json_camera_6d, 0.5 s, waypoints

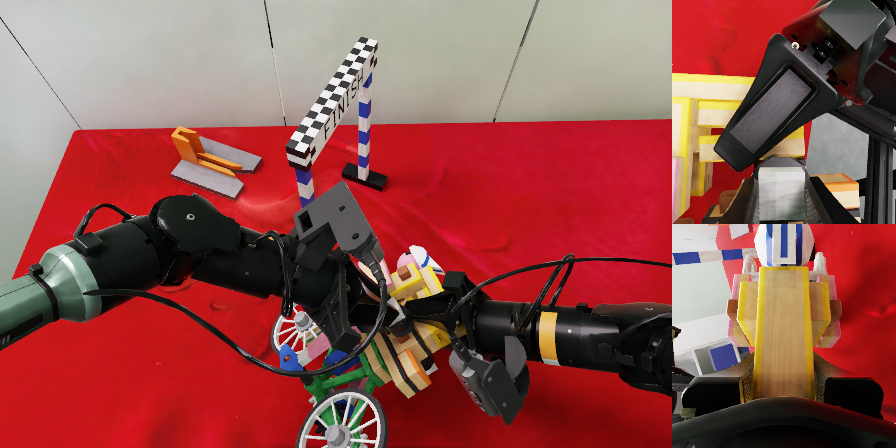R 99 113 551, -78 3 63, 47 69 55, 31. L 48 87 497, 80 40 45, 22 51 -83, 19. Camera 693, -4 -52 -85
{"right": {"position": [0.099, 0.113, 0.551], "rotation": [0.416, -0.724, 0.550, 0.474, 0.689, 0.548], "gripper": 0.031}, "left": {"position": [0.048, 0.087, 0.497], "rotation": [0.561, -0.766, -0.315, 0.222, 0.506, -0.834], "gripper": 0.019}}

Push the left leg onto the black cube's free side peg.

{"right": {"position": [0.099, 0.113, 0.551], "rotation": [0.416, -0.724, 0.550, 0.474, 0.689, 0.549], "gripper": 0.000}, "left": {"position": [0.043, 0.090, 0.497], "rotation": [0.548, -0.791, -0.271, 0.282, 0.480, -0.831], "gripper": 0.000}}
